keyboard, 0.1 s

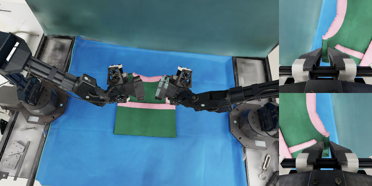R 145 708 374, -26 61 75, 25 -70 67, 11. L -43 705 382, 33 61 72, 19 71 -68, 11. Camera 852, 2 92 40, 100 -2 0

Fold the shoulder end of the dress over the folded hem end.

R> a1 r4 s14 i4 x11 L> r4 s14 i4 x11
